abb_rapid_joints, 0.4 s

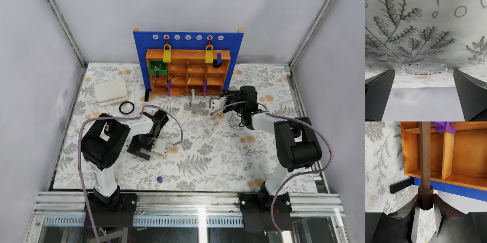R joints 13 100 49 22 -18 -83, 465 -179 115, 74 49 -46, 53 0 85, 21. L joints -32 106 55 -46 -17 73, 266 244 11, 8 33 -94, -96 27 1, 92. Camera -176 25 981, 50 0 -87, 0 -100 0
T_ROB_R: MoveAbsJ [12.8,100.2,48.9,21.5,-18.2,-83.4], vmax, fine, tool0;
T_ROB_R: g_MoveTo 20.6;
T_ROB_L: MoveAbsJ [-32.4,105.9,55.0,-45.8,-16.8,73.2], vmax, fine, tool0;
T_ROB_L: g_MoveTo 91.6;

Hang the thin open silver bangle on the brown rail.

T_ROB_R: g_MoveTo 8.8;
T_ROB_L: MoveAbsJ [-32.4,105.9,54.8,-45.5,-17.1,73.2], vmax, fine, tool0;
T_ROB_L: g_MoveTo 53.6;
